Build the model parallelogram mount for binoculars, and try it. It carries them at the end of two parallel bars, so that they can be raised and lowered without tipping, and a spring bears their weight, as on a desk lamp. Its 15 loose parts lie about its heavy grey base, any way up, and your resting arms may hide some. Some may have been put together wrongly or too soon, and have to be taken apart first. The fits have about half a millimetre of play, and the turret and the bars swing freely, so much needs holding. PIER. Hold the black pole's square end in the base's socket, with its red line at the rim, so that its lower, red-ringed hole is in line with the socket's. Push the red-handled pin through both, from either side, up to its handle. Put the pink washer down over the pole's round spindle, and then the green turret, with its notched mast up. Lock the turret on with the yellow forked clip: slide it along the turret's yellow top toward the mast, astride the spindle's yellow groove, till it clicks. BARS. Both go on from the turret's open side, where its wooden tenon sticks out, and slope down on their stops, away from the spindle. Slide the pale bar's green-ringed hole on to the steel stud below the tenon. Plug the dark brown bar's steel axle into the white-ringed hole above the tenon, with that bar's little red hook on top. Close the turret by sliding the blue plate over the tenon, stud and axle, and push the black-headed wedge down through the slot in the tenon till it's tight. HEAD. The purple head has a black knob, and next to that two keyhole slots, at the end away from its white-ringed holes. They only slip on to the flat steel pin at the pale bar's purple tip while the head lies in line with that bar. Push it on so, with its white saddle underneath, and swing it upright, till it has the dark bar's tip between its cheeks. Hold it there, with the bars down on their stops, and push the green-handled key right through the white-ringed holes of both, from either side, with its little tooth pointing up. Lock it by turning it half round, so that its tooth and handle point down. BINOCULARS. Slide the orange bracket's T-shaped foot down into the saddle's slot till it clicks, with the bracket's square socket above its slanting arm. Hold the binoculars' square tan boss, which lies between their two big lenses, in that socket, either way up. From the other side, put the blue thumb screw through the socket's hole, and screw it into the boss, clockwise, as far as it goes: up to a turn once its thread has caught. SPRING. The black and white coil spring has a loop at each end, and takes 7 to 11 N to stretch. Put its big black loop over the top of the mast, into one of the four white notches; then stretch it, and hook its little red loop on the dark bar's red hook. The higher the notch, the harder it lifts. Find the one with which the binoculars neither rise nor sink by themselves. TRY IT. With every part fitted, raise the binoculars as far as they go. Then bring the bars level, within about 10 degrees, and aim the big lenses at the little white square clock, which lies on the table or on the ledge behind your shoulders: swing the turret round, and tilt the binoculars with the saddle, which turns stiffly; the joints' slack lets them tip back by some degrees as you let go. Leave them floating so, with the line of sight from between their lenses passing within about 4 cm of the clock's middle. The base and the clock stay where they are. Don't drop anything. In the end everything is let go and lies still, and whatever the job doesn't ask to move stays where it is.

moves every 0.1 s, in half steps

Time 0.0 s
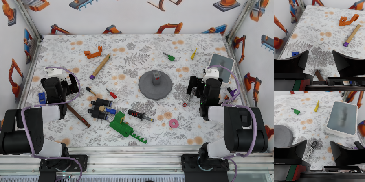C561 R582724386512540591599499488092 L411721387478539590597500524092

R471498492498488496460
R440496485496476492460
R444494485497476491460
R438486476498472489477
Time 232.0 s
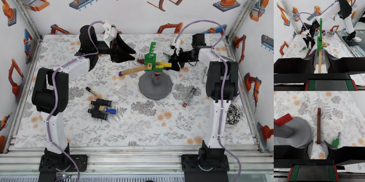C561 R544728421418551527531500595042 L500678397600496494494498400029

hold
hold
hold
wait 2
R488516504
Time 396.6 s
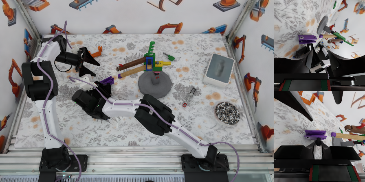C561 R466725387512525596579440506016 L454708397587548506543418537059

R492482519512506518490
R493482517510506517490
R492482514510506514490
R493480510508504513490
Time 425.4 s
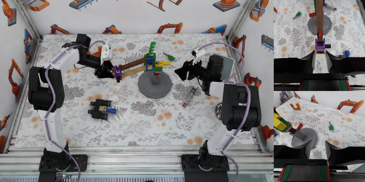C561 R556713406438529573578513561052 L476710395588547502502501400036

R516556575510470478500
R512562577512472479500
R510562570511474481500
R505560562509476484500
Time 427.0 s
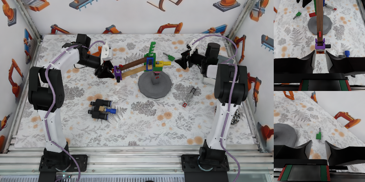C561 R559723431428526564563488577052 L476710395588547502502501400036

R500542500491496499500
R500542500491496499500
R500542500491496499500
R501538498490496500500
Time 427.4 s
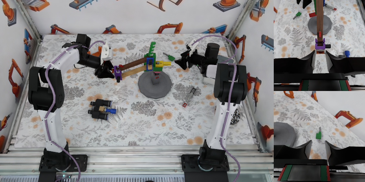C561 R559726431427528563562488577052 L476710395588547502502501400036

R500526497493498500500
R500510497
R500500500
hold
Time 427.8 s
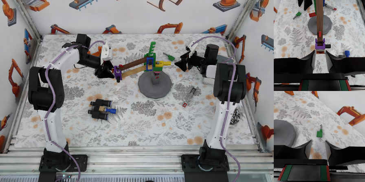C561 R560729431427529561562491578052 L476710395588547502502501400036

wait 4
R488506514502504501500
R477514526500506503500
R477514526500506503500
R475514529500510503500
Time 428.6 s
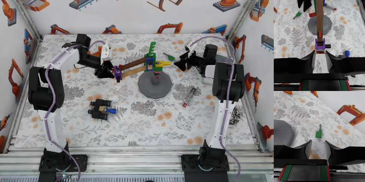C561 R559731432427530562562492578052 L476710395588547502502501400036

R472508529503510502500
R472502534506512502500
R478500528506510502500
R482500526503510502500
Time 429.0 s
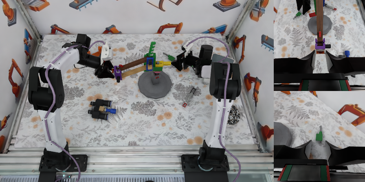C561 R555733435428529563564492577052 L476710395588547502502501400036

R484500526503508502500
R486498524504508501500
R482502522504506501500
R481502521502506501500
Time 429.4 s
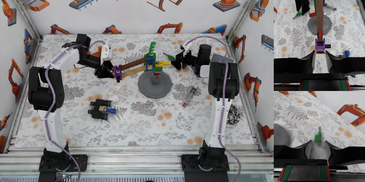C561 R554734437429529564565491576052 L476710395588547502502501400036

R481502521503506502500
R484502516
R488502511
R489502509
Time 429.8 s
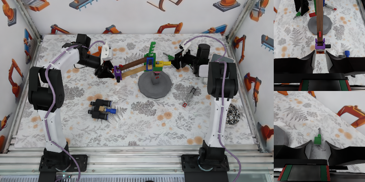C561 R553734438429528564565491576052 L476710395588547502502501400036

R489502509
R489502509
R490502508
R493502507
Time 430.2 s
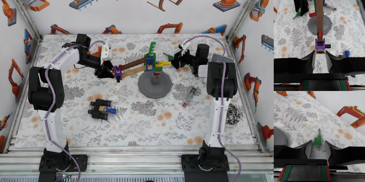C561 R552734439429527565566491575052 L476710395588547502502501400036

R497502505
hold
hold
hold
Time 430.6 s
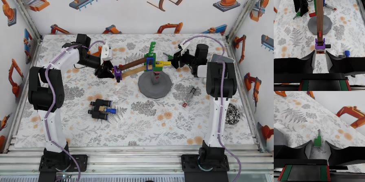C561 R552734440430527566567491574052 L476710395588547502502501400036

hold
R498506499
R496508499
R494508498
R494508498
R497508498
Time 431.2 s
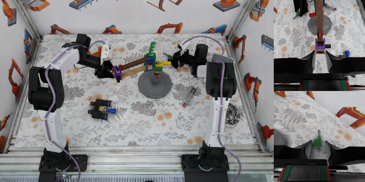C561 R552734440430526567567490574052 L476710395588547502502501400036

R497508498
R498508496
R498508496
R498508496
R498508496
R498508496
R498508496
R498508496
R498508496
R498508496
R496508495
R495508494
R495508494
R496506495
R497506493
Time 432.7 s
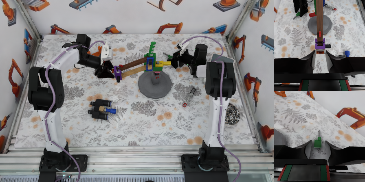C561 R551734440430526567567490574052 L476710395588547502502501400036

R499506494
R501508496
R499506494
R501506496
R501508496
R501506496
R501506496
R501506496
R501506496
R501506496
R501506496496500499460
R501506496497500498460
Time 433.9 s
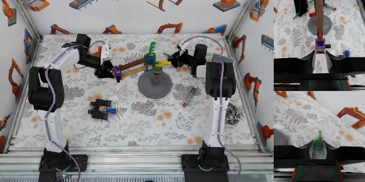C561 R550734440429526566566491575032 L476710395588547502502501400036

R504504498498500499463
R507502500500502497473
R507502500500502497473
R507502500500502497473
R507502500
R507500500
R507502500
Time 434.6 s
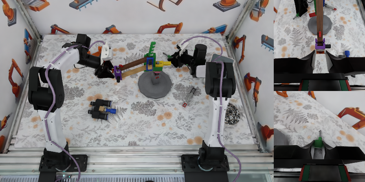C561 R550734439429526565566491575028 L476710395588547502502501400036

R504500501
hold
hold
R504502501
R504502501
R504500501
R504502501
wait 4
R503490500
R503478500
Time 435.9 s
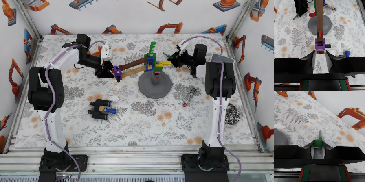C561 R550734439429527565565490575028 L476710395588547502502501400036

R503468500
R504458501
R501448474495506507490
R498436447491512513490
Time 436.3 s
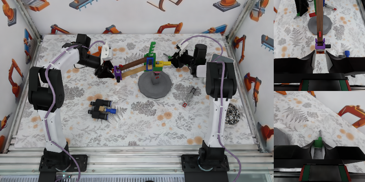C561 R551734436431531566567492574028 L476710395588547502502501400036

R496426429487518518490
R495416431488522524490
R494406439493524527490
R489396446499522529490
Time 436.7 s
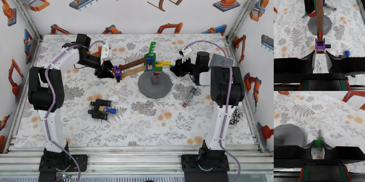C561 R552734420438539568576508565028 L476710395588547502502501400036

R484386453505522531490
R481374457512524532490
R478368468517522531490
R478358472523522533490
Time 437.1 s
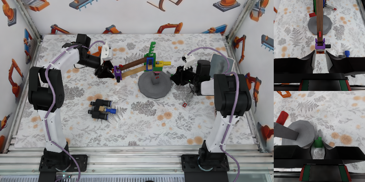C561 R551732404443543570582523552028 L476710395588547502502501400036

R478350475526524536490
R477352481528522537490
R475352480529522539490
R473354476529522542490
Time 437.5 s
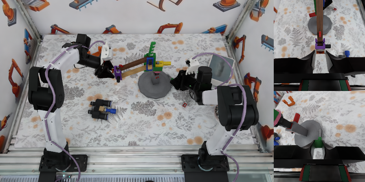C561 R549726393448541575585534540028 L476710395588547502502501400036

R474362482529520539490
R470358479530520541490
R469354478530522545490
R473364483532518542490
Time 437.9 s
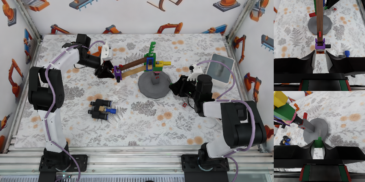C561 R547722384452539579585544530028 L476710395588547502502501400036

R469362481531520546490
R467364477529522549490
R470370484530518545490
R467366482529520549490
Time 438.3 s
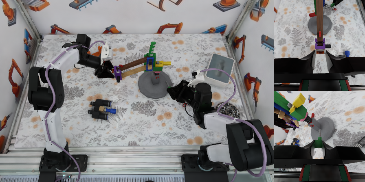C561 R543714375456531584580556521028 L476710395588547502502501400036

R465374473524522553490
R469388478521516547490
R469386478521518551490
R464388475517522556490
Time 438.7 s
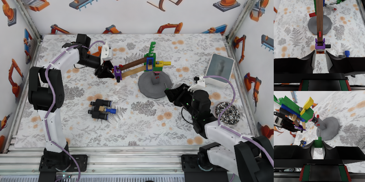C561 R538709368459526588573566515028 L476710395588547502502501400036

R450390460517522563490
R447384461517524570490
R449388472515530574490
R447390478512532577490
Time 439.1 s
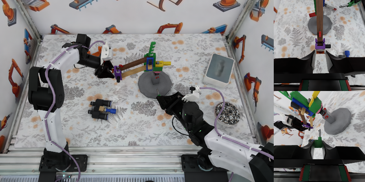C561 R527706358461521589562578509028 L476710395588547502502501400036

R440390488513532580490
R435386499514534585490
R455380512518530579490
R447368524520528583490
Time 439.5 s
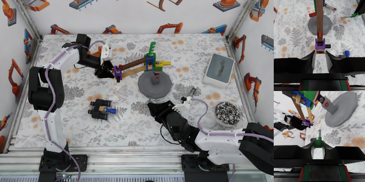C561 R519711353468522592555583499028 L476710395588547502502501400036

R458348532524522580490
R460354526525514573490
R472360519525506566490
R446372518522506569490
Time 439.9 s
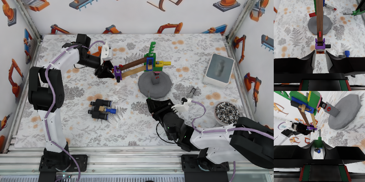C561 R517707356474516595546589498028 L476710395588547502502501400036

R424384515518506571490
R402392525517506573490
R425380523518506571490
R425378533519508574490
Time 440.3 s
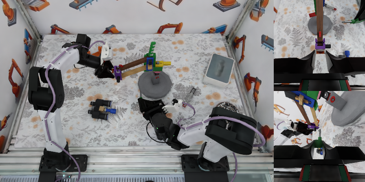C561 R508709357475515596541591496028 L476710395588547502502501400036

R418388533517506573490
R401404543515504569490
R405410546515502566490
R417408542516502565490
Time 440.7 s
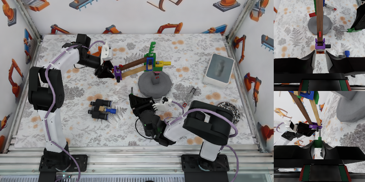C561 R496710363478512597531595495028 L476710395588547502502501400036

R430406537515500562490
R440408534516500557490
R447406531517500553490
R453408528516500550490
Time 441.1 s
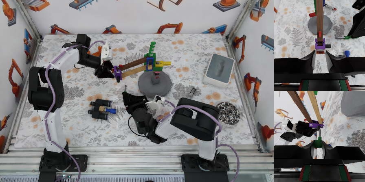C561 R489711366477511597527596496028 L476710395588547502502501400036

R459408527514500549490
R463408525514500549490
R464410526516500547490
R466412528514498546490
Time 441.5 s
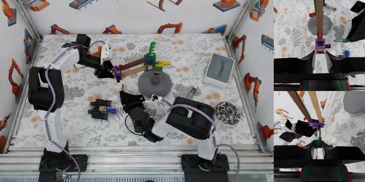C561 R486712368477510597525597496028 L476710395588547502502501400036

R466412528514498546490
R468408524514498546490
R470408518514498546490
R472410515515496545490
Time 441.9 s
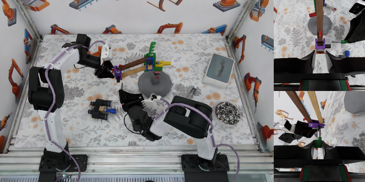C561 R485712369478510597524597496028 L476710395588547502502501400036

R475410514513496544490
R475410514513496544490
R475406514515496545490
R478414511513496541490
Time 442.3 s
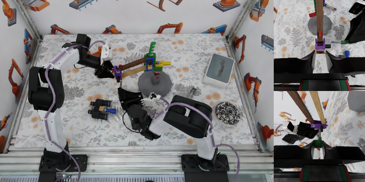C561 R483708371478507597518598497028 L476710395588547502502501400036

R485430504512496532490
R492450501508498523490
R496462499507498517490
R498470499506500512490
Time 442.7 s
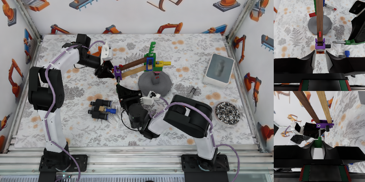C561 R482703371477501597507600500028 L476710395588547502502501400036

R498480499504500505490
R500488500
R500494500
R501496498
R501496498
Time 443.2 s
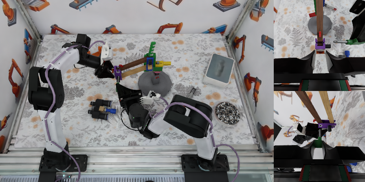C561 R482701372477500597505600502028 L476710395588547502502501400036

hold
hold
hold
R500506500
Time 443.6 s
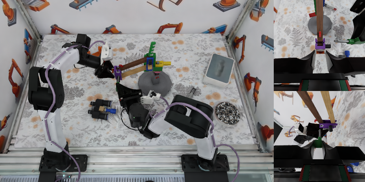C561 R482700371477499597504600502028 L476710395588547502502501400036

R500506500
R500506500
R500506500
R500508507498498496490
R500508514498496496490 L502500501499500502490
R499508519497494498490
R497508522497494498490
R496506517497492498490
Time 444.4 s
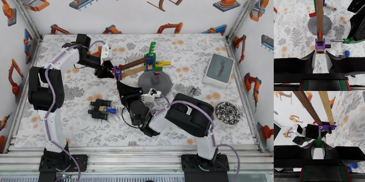C561 R482701374476500597506600501028 L476710395588547502502501400036

R492506514496492499490 L500500503500500503490
R494508515496490499490 L502498504
R494506515497492500490 L502498504499500504490
R495502511496494502490
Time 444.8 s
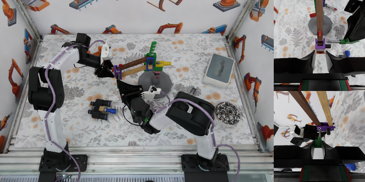C561 R482702377474502596508600500028 L476709395588548502502502400036

R492502504498494503490
R493502500498496503490 L502508497
R496500502 L501508498
L501508498
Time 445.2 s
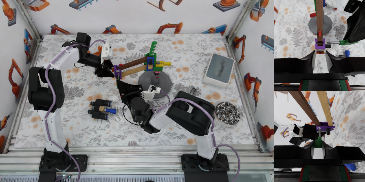C561 R482702377473502596508600500028 L476709395587549502502502400036

L501506498
L501506498
L501506498
L500506500
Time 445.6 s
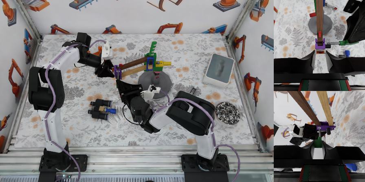C561 R482702377472503596507600499028 L476709395587549502502502400036

L500504500
L500504500
L500504500
L500504500
L500504500
hold
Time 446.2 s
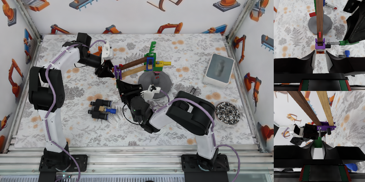C561 R482702377472503596506600499028 L476710395587549502502501400036

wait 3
R500500503
R500498507501500496490
R500498507
R498500503
